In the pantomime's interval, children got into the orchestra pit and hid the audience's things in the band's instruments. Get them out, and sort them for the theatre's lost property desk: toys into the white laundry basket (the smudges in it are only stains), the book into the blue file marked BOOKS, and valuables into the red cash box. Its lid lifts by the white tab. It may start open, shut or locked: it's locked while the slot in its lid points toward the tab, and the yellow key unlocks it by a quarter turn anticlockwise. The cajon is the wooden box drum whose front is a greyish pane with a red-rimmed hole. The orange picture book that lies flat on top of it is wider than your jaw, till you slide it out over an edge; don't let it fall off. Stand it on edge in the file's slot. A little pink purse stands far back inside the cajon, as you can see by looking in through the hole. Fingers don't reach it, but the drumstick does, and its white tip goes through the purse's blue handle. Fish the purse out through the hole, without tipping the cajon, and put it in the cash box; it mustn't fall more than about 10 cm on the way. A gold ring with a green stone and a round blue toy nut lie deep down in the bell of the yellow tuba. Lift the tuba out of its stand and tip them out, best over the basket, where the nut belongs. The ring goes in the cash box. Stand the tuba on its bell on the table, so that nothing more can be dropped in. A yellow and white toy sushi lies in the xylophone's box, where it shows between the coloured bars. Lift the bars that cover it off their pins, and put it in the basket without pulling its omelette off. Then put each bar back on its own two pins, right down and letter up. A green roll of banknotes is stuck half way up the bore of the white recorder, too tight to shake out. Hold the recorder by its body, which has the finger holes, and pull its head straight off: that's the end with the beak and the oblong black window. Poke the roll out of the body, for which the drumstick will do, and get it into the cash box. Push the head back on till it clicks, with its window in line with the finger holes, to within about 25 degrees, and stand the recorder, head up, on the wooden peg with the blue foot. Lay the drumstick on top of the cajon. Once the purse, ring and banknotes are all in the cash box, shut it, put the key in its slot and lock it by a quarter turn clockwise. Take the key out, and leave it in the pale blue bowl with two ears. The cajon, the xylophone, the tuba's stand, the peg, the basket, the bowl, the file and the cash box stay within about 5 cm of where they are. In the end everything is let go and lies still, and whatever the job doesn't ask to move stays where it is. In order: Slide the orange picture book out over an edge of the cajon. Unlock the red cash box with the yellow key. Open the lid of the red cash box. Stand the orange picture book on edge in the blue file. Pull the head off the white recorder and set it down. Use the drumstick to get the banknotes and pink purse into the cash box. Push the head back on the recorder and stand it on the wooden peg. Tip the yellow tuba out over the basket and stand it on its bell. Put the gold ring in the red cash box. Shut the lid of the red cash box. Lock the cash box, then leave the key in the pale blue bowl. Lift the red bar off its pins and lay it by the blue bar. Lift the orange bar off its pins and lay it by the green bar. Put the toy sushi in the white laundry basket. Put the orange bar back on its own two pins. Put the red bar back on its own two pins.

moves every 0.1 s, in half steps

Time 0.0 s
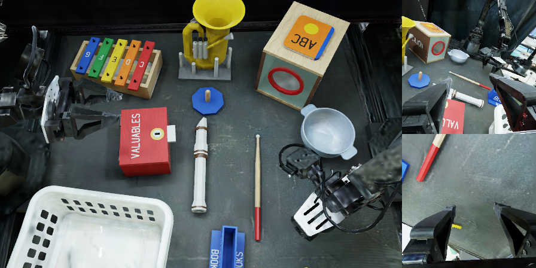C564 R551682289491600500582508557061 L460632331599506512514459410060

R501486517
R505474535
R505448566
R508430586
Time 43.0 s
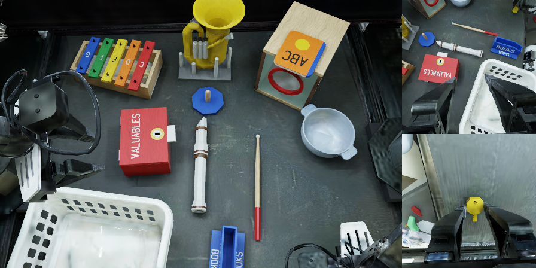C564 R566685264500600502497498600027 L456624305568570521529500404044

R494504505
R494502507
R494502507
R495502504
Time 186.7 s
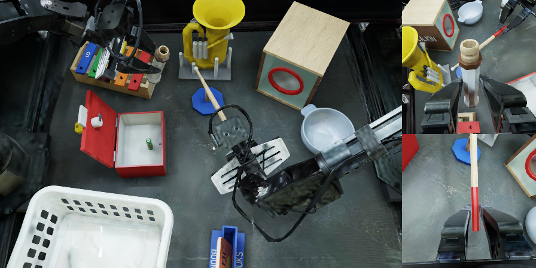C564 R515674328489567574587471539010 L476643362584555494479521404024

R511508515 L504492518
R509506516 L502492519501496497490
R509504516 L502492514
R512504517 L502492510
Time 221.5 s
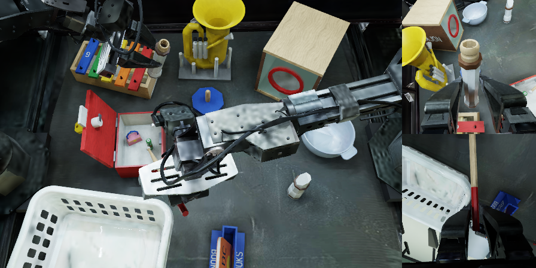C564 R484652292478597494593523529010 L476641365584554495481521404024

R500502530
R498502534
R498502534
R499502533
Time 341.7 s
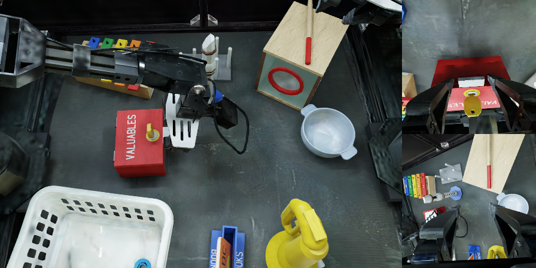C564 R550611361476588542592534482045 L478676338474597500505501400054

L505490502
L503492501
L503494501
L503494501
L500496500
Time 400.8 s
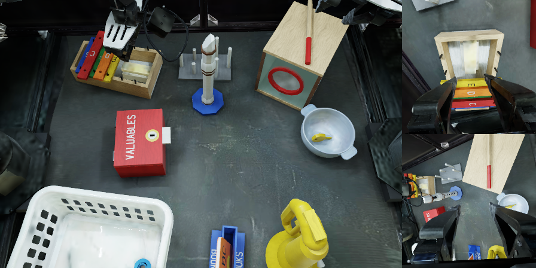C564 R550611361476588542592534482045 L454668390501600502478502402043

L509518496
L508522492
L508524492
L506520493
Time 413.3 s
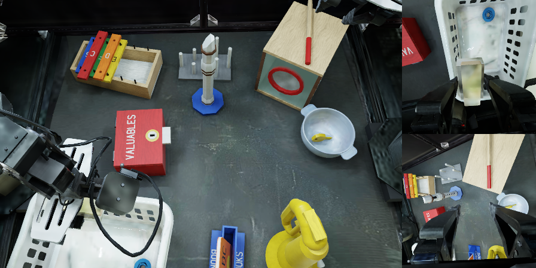C564 R550611361476588542592534482045 L447649288505600498485499401038

L482582455505498506490
L484564468505500506490
L486568478505502506490
L488580483505500506490
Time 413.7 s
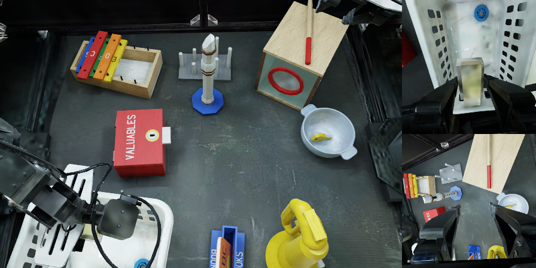C564 R550611361476588542592534482045 L445658282504600498486499401038

L485594481507498506490
L485574485506500504490
L484574489506502504490
L484576494505500506490
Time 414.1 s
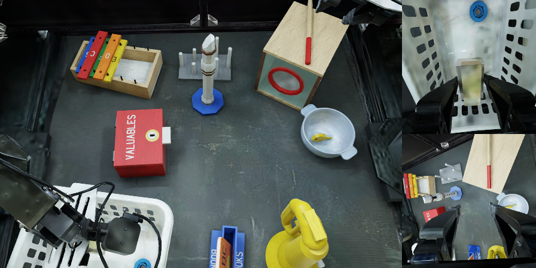C564 R550611361476588542592534482045 L444669279504600499486500401038

L482576495505500506490
L482568495504500505490
L483558497504500505490
L486550502506502504490
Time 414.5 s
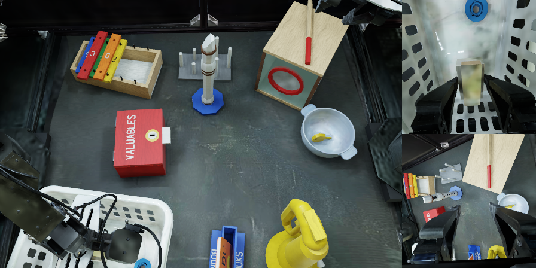C564 R550611361476588542592534482045 L443678277504600499487500401038

L487544506506502504490
L488540508504502505490
L487536510505500506490
L489534509504500505490
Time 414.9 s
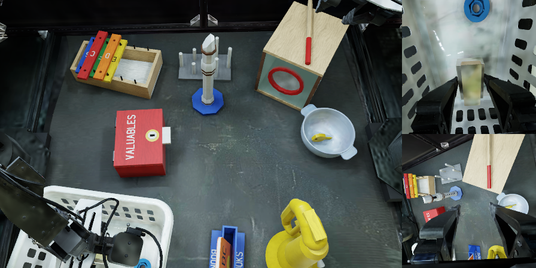C564 R550611361476588542592534482045 L443682276504600499487500401038

L489534509504500505490
L487536510504500505490
L487530510505500506490
L487524510505500506490
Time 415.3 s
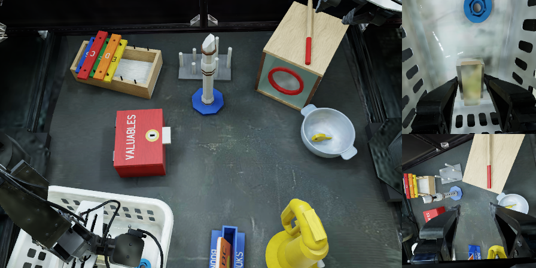C564 R550611361476588542592534482045 L443684276504600499487500401038

L487520510504500505490
L489516509504500505490
L489516509504500505490
L487516510504500505490
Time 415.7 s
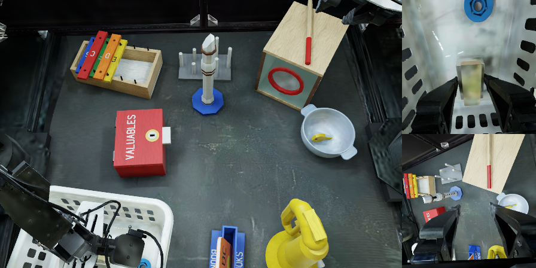C564 R550611361476588542592534482045 L443685277503600500487500401038

L489512509
L494508505
L497504503
hold
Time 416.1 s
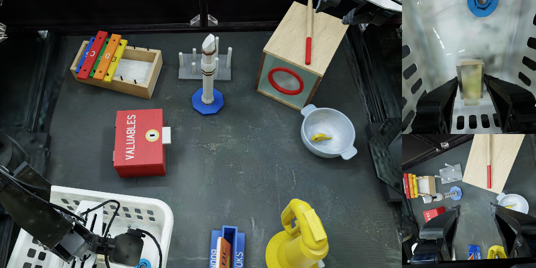C564 R550611361476588542592534482045 L442687278502600501487501401038

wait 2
L500500500500502500515
L500500500500500500515
L500500500500500500513
hold
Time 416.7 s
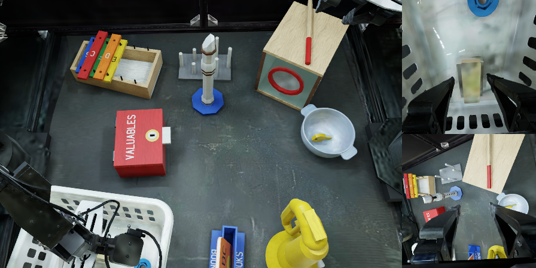C564 R550611361476588542592534482045 L442687278502600501487501401051

hold
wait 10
L500478500
L499456498
L504414494
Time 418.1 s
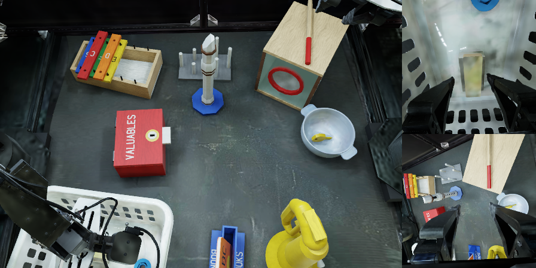C564 R550611361476588542592534482045 L441683279500600503487503401051

L507386490
L507374497498498495500
L509374505498492495500
L515382533497480493492
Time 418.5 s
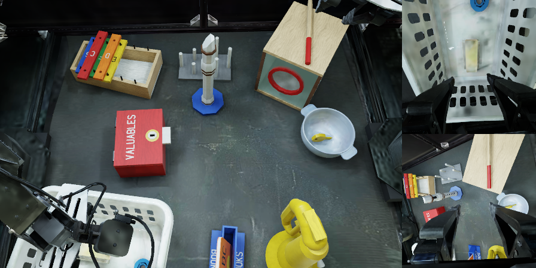C564 R550611361476588542592534482045 L441664279501600503489503401050

L520388559499468492492
L523420577500464491489
L522446580501464493492
L520466574501470493500
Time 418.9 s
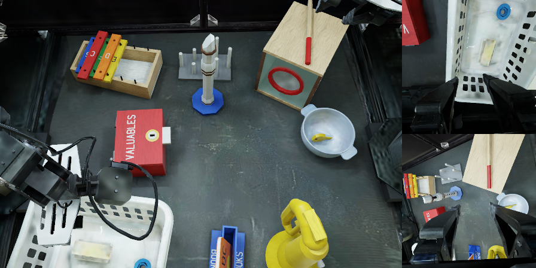C564 R550611361476588542592534482045 L443652292503600504509504400038

L517480578502470495495
L514490581502470495500
L512498582503470497500
L511502583503470497500
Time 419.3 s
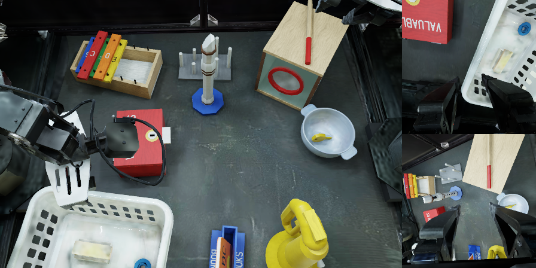C564 R550611361476588542592534482045 L445650306504600506527505404034

L510506585505470496500
L508506586505470496500
L508508586505472496500
L505508585505472496500
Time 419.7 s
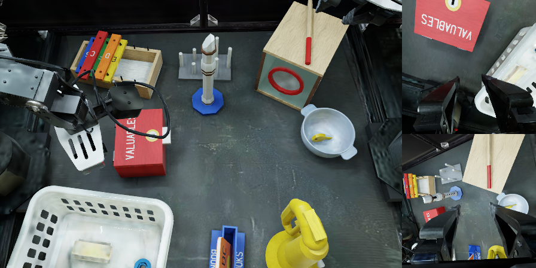C564 R550611361476588542592534482045 L445652320505599509544506410034

L503510586505472496500
L503508586505472496500
L502508587505470496500
L500510588505470496500
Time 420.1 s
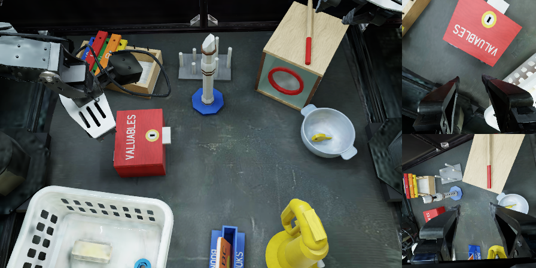C564 R550611361476588542592534482045 L445653335505599513560507420034

L497514587505472496500
L497514587505472498500
L496512589505472498500
L497508558504482498500
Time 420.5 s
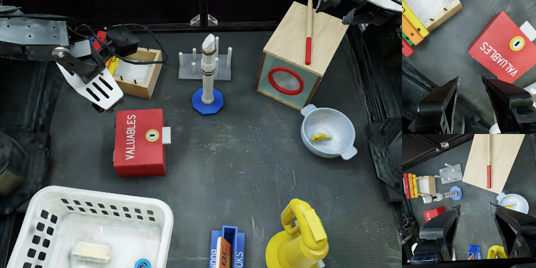C564 R550611361476588542592534482045 L444656349504599516573508432034

L498506560503482497500
L500506568504480494500
L497508587504472494500
L500502564504480494500
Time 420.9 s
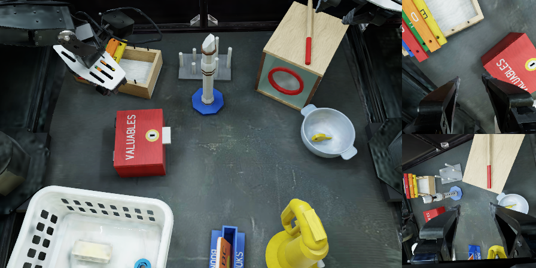C564 R550611361476588542592534482045 L442658360503598518581508442034

L500500564506482493500
L499500572506480493500
L496502589506474493500
L499498566506480493500
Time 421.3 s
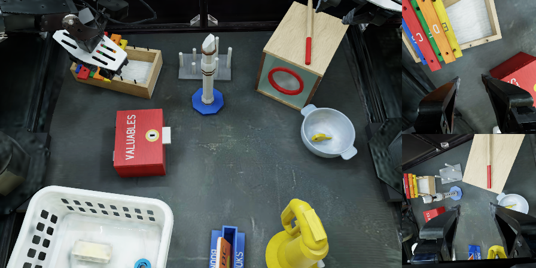C564 R550611361476588542592534482045 L440660370503598520588507453034

L498500564506482493500
L495502572505478491500
L490504590507472490500
L494500564506480493500
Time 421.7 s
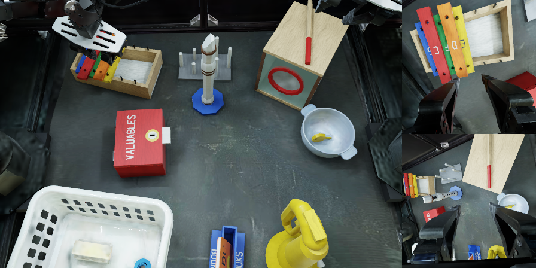C564 R550611361476588542592534482045 L438662381503597522593505464034

L495500562506480493500
L496502561505480491500
L493500569507478490500
L492498561505480491500
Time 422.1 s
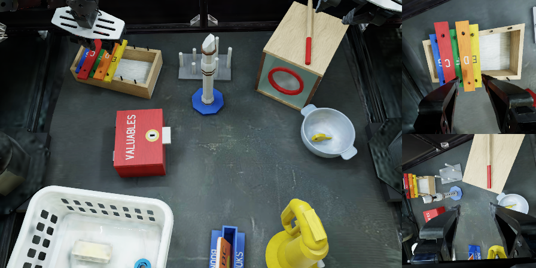C564 R550611361476588542592534482045 L436664389503597524596503474034

L498496545506486493500
L503502527505492496500
L506508517
L504510514
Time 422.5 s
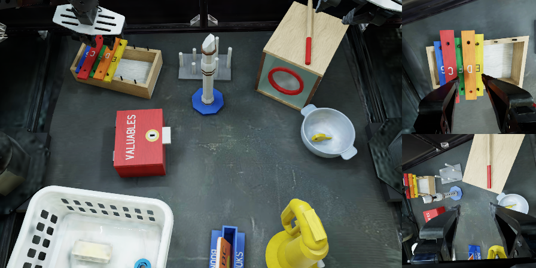C564 R550611361476588542592534482045 L436666393504597526598502479034

L502512510
L501514506
L500516504
L501514506
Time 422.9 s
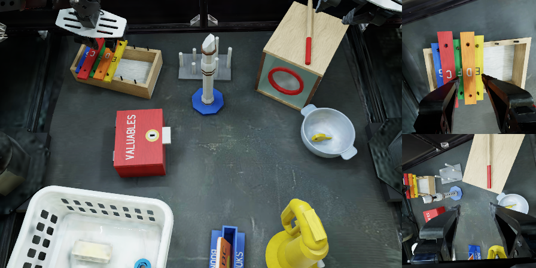C564 R550611361476588542592534482045 L436668394504596526598501479034

L500512504
L500504504
hold
L500498504
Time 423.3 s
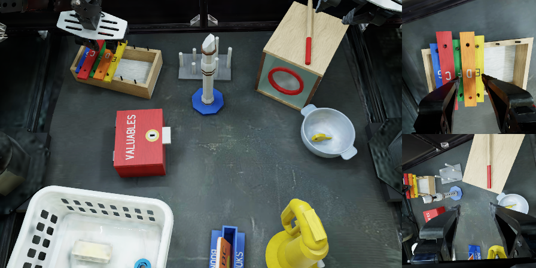C564 R550611361476588542592534482045 L436669394504596526598501479034

L500498504
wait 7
L500502500
L498506501
L498512501497502499500
L496516502
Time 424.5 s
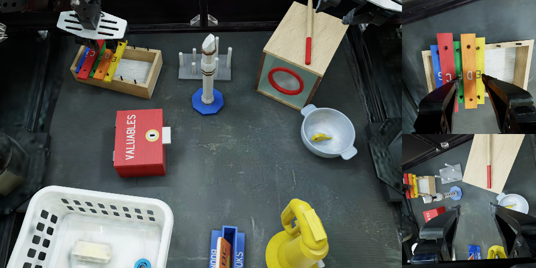C564 R550611361476588542592534482045 L436670395505596526598501480034

L496516500
L499510498
L501506497
L501504497
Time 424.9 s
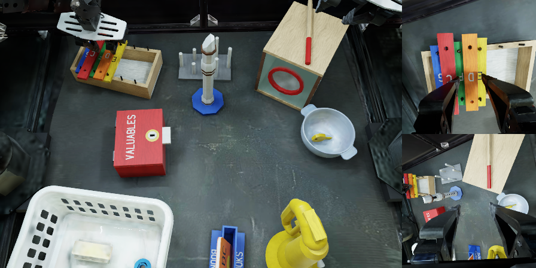C564 R550611361476588542592534482045 L436671395505596526598500480034

L501504497
L500502496
L500502496
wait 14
L502500499500502500500
L502506499
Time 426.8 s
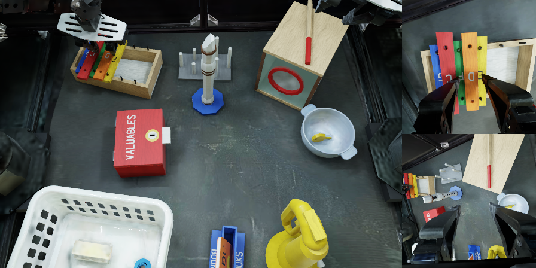C564 R550611361476588542592534482045 L436672395505597526598501479034

L500508500
L500512500
L500512500
L500512500
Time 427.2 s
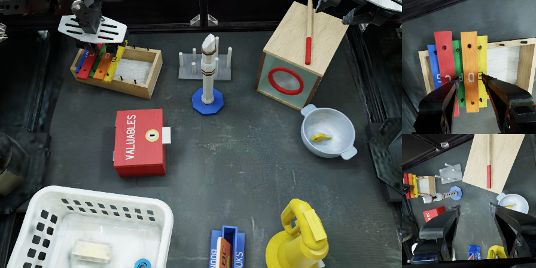C564 R550611361476588542592534482045 L436673394505597526598500478034

L501510502
L501508502
L501504502
hold
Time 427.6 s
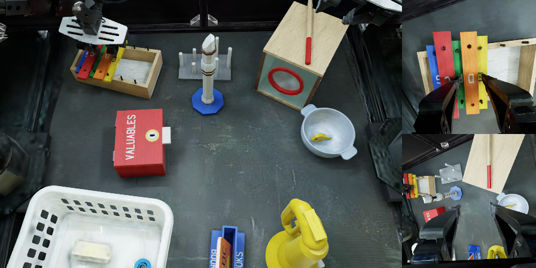C564 R550611361476588542592534482045 L436674394505597526598500478034

hold
hold
L500502500500500500465
L500502500500500500465
L500502500500500500477
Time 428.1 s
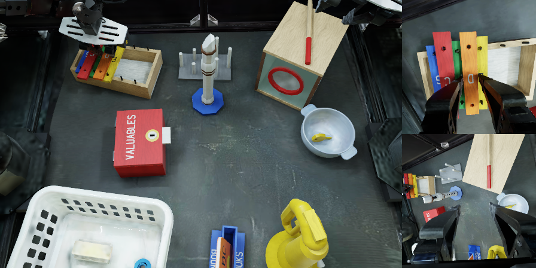C564 R550611361476588542592534482045 L436674395505597526598500478023

L500502500500500500477
L500502500500500500477
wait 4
L504478505501500497490
L507456510505500496490
L521448502503500497490
L535448495502500499490
L546464490
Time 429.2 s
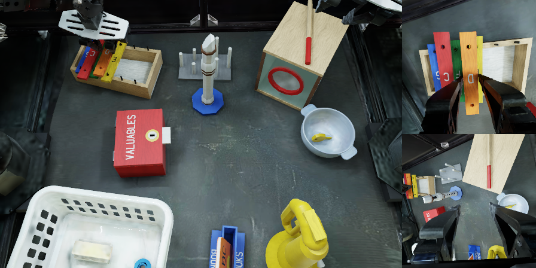C564 R550611361476588542592534482045 L438669394504597525598501479023

L548476490
L541488493
L534488498
L528490499501502497490
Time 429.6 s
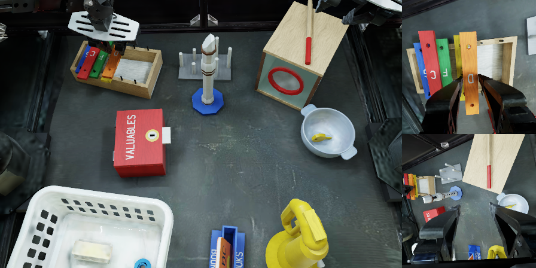C564 R550611361476588542592534482045 L444669392504597525598501478023

L527488501
L527490501
L528490499
L525490498
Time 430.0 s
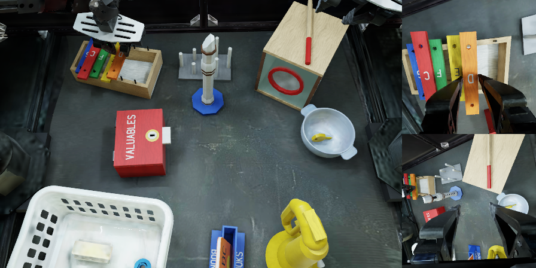C564 R550611361476588542592534482045 L446669391505597524598501478023

L522488499
L515488504
L511486506
L511486506
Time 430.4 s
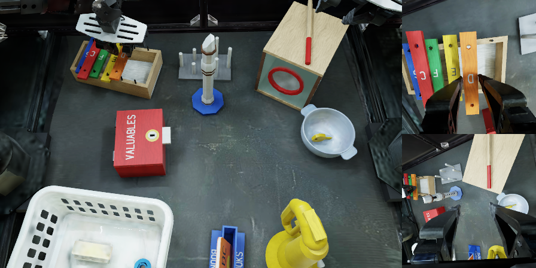C564 R550611361476588542592534482045 L448669390505597524597501478023

L509488505
L509488505
L508490503
L505492502
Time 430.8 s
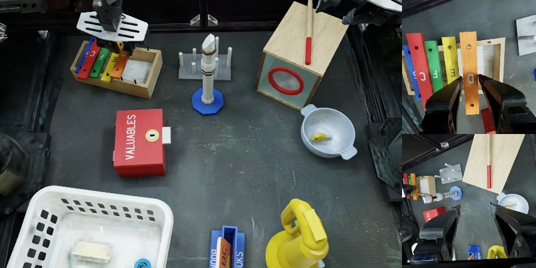C564 R550611361476588542592534482045 L448668391505597525597500478023

L503496501
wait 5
L500502500
L500508500
L501514502
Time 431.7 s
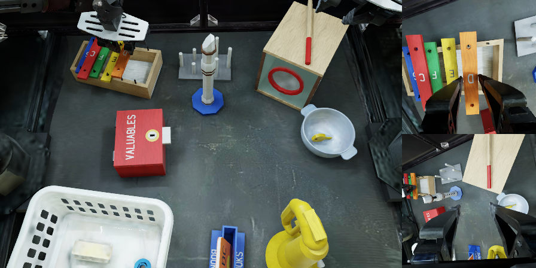C564 R550611361476588542592534482045 L449668391506596526597500477023

L499520498
L498526496
L495526494
L493522494
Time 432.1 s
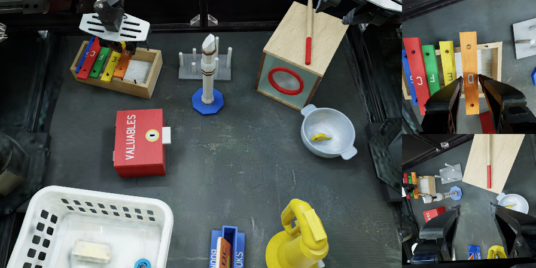C564 R550611361476588542592534482045 L450669392507596527597499478023

L493518494
L492516492
L492516492
L494516492
L495512494
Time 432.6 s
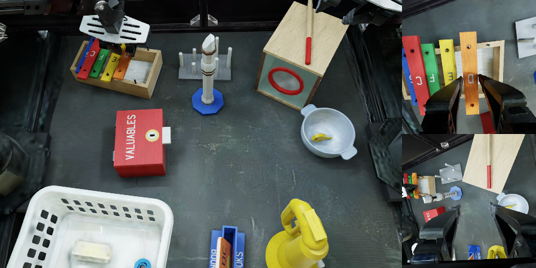C564 R550611361476588542592534482045 L449670392506596526597500478023

L497508497
L499504498
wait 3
L499502498
hold
L499504498498500501490
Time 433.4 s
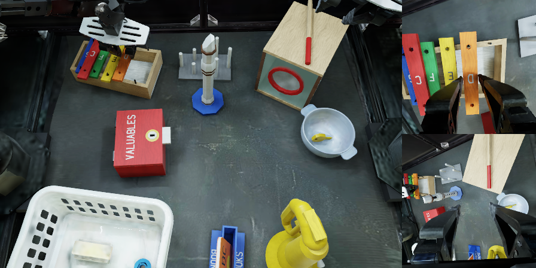C564 R550611361476588542592534482045 L449671391506597525597500478023

L499506498
L500506500
L501506502
L500508500
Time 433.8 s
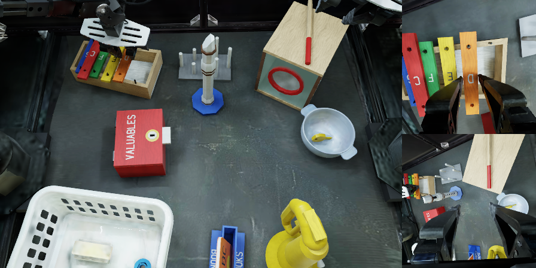C564 R550611361476588542592534482045 L449672391505597525597500477024

L500506500
L498506501
L498506501
L498508501
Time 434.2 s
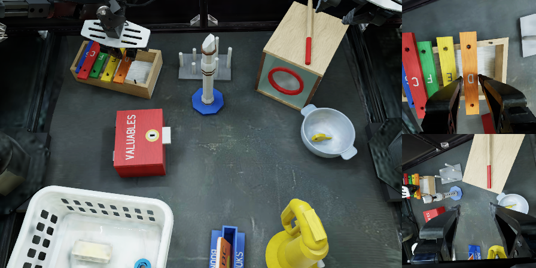C564 R550611361476588542592534482045 L449673391506597525597500477024

L498512501
L499514503
L498514501
L498516501
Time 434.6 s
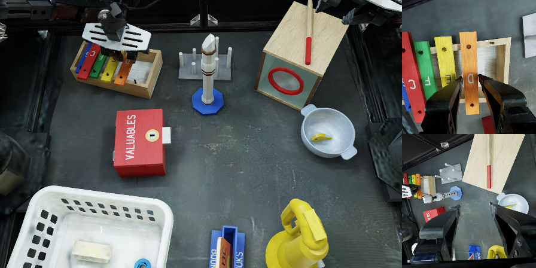C564 R550611361476588542592534482045 L449676391506597525597500477024

L499514503
L499510503
L500500500
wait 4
L500500500500500500514
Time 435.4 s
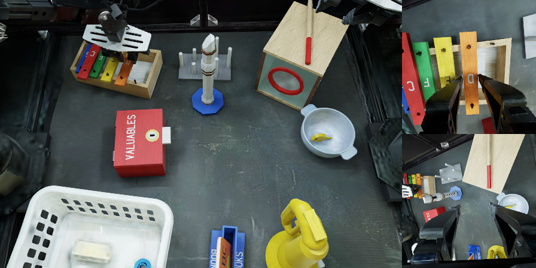C564 R550611361476588542592534482045 L449676391506597525597500477024

L500500500500500500506
hold
hold
hold
